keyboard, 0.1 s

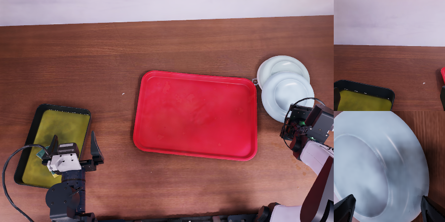R 407 852 322, 14 71 69, -13 71 -69, 62. L -248 720 206, -12 7 99, 99 1 12, 96. Camera 902, 0 93 37, 100 0 0

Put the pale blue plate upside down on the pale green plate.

R> d2 r1 w9 i1 x1
